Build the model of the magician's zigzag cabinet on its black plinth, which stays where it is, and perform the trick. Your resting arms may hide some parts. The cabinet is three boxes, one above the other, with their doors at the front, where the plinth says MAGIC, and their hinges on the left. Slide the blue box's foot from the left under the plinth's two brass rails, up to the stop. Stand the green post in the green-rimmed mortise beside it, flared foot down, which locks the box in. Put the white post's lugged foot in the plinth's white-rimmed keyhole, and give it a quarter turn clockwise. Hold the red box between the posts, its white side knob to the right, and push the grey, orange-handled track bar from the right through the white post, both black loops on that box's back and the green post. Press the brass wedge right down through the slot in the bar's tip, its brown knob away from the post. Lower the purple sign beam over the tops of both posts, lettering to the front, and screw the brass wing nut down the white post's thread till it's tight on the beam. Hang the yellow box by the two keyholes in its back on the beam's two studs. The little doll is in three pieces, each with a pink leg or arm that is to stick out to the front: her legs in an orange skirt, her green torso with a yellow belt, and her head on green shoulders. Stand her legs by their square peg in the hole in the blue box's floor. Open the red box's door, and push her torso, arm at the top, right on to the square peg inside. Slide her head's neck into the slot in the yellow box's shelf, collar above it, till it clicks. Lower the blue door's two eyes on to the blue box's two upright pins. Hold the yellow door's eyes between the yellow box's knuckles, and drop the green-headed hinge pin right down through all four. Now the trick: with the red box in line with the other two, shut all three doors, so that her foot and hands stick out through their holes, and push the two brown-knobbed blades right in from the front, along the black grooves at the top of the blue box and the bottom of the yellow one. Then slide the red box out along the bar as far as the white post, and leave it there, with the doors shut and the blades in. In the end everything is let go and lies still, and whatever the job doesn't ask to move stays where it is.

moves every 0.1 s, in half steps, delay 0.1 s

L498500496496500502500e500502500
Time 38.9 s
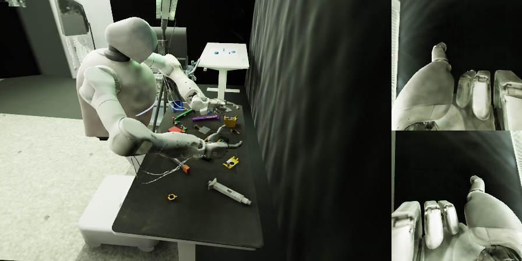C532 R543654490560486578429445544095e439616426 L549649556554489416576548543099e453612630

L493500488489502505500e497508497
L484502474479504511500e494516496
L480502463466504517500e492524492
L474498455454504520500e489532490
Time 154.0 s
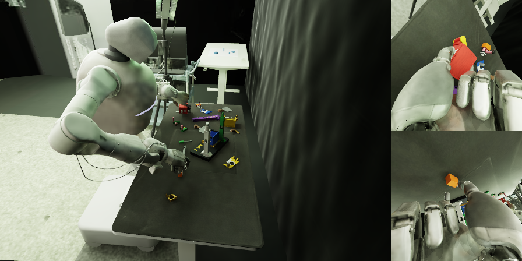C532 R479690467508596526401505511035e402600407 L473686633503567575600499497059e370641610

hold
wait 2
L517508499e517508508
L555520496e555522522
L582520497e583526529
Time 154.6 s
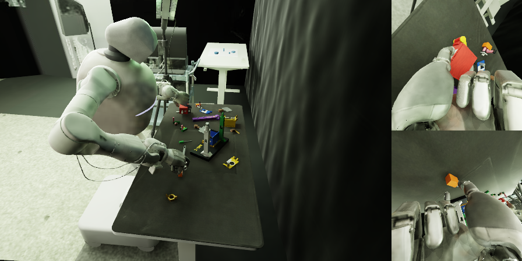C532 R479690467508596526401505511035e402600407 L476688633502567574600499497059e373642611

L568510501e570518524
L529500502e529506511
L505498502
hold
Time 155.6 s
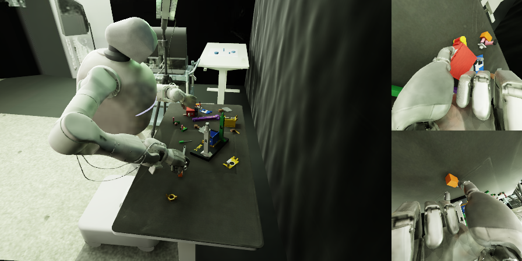C532 R479690467508596526401505511035e402600407 L487692633503567574600499497059e384645614

hold
L500502500500500500514
L499502498500500500507
L499500498
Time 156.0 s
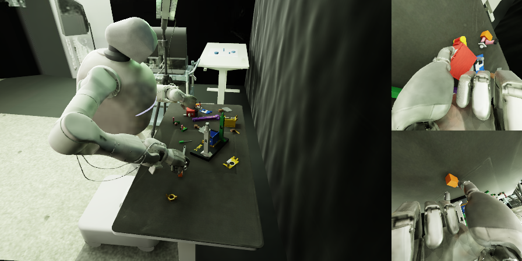C532 R479690467508596526401505511035e402600407 L487693633504567574600498497060e383645614

hold
hold
hold
L497498503500500500518
L497494508500500500518
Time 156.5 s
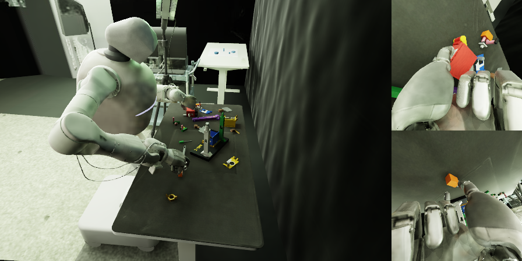C532 R479690467508596526401505511035e402600407 L487693633504567574600498497065e383645614

L498468486500500500509e498500496
L500440465e503500501
L499464478
L500492496
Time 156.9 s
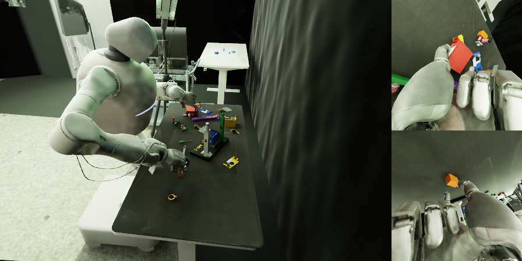C532 R479690467508596526401505511035e402600407 L486685629504567574600498497078e383645614

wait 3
L501498502e501500502
L501498506504502500500e500498504
L502494510509504500500e500498504
L506490513513504499500e501498506
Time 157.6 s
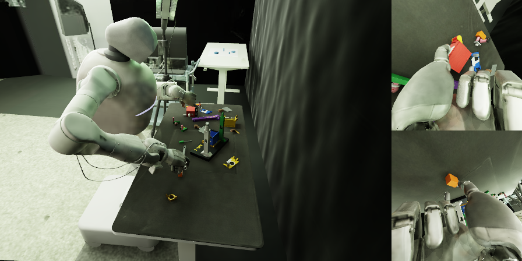C532 R479690467508596526401505511035e402600407 L486684630504565576600498496078e383645615

L508488518515506500500e502496510
L510484522520508500500e501494513
L511482526523508499500e501494513
L512478527528510499500e502492514
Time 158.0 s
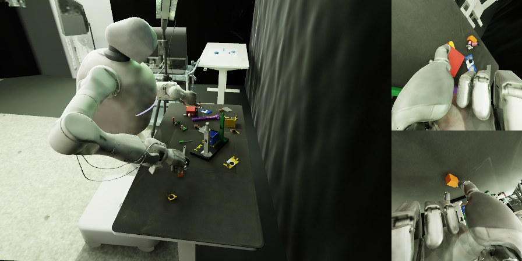C532 R479690467508596526401505511035e402600407 L488681634508554584600499491078e384644617

L512472527530512500500e501492517
L515470529532512499500e502490519
L518466527535514500500e504490520
L519460524539516500500e503488523
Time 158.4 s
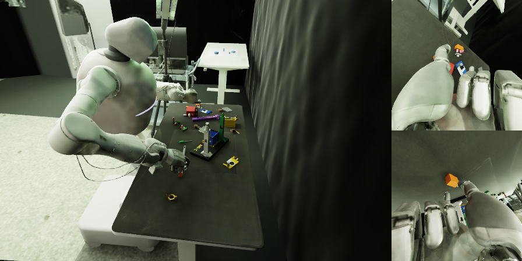C532 R479690467508596526401505511035e402600407 L491675641516533593598501482078e384642621

L520460522542518501500e503486523
L523456518545518502500e503486523
L523454512546520502500e506486524
L525454507547522503500e505482526
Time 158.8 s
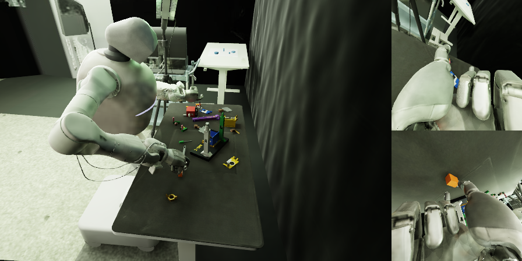C532 R479690467508596526401505511035e402600407 L496665646529501596595510471078e385639625

L527452501550522504500e507482525
L526452495554522505500e507482525
L525456487555524506500e508480527
L524460481556524508500e508478527
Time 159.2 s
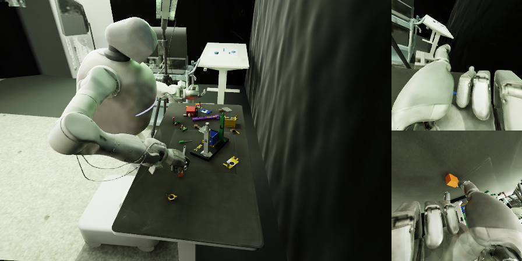C532 R479690467508596526401505511035e402600407 L502653647545466583589526463078e386635631

L524464474558524507500e509478526
L523468468560524509500e509476526
L521474463563524510500e509476526
L517482458563524510500e509474526
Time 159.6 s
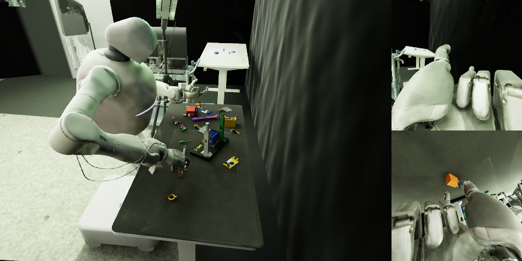C532 R479690467508596526401505511035e402600407 L508644640560438550580549465078e388630637

L515490454563524510500e511474526
L512498453565524509500e513472525
L509506455566522511500e513472525
L505514456568522510500e512470523
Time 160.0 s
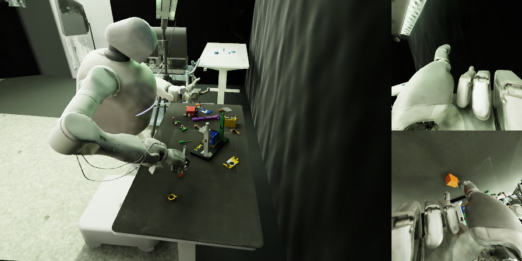C532 R479690467508596526401505511035e402600407 L511641630570429504570568481078e390625642

L501522458567522508500e512470523
L496528460567522508500e514470522
L494534466569522507500e513468520
L490540472568520505500e515468520
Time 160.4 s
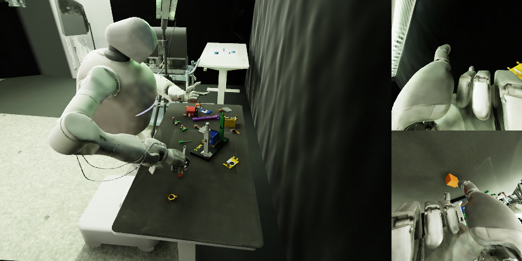C532 R479690467508596526401505511035e402600407 L511645619571443457565575508078e393618647

L488542477567520503500e515468520
L485544485566522502500e516468517
L483546490565522500500e515468515
L481548497564520501500e515470515
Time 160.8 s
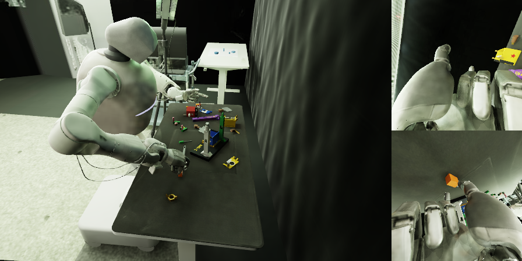C532 R479690467508596526401505511035e402600407 L508654613561476425568565534078e396612651

L480546504563520499500e515468513
L480546509562522497500e516468512
L478544514559522496500e516470512
L478540519557524495500e516470511
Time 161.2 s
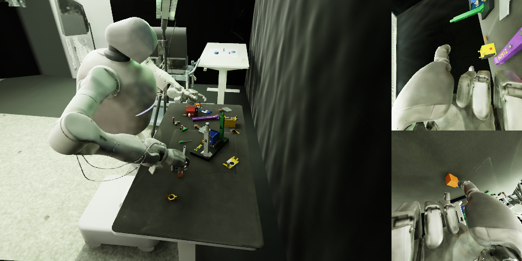C532 R479690467508596526401505511035e402600407 L503665612548515413576543549078e400605654

L479538522554524494500e517472508
L481536526551524493500e517472508
L480532529550524494500e516472506
L481526530547524493500e513474505
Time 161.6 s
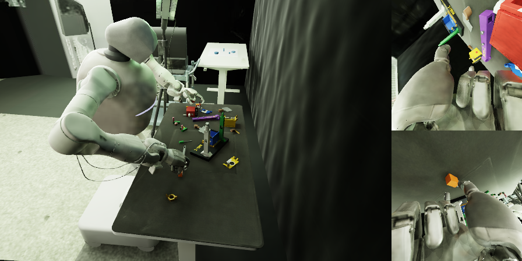C532 R479690467508596526401505511035e402600407 L498674616533548419587519546078e403599656

L481524530544524492500e513476505
L483522531542524491500e515476504
L485520531538524492500e514478503
L487514530534522494500e512478503
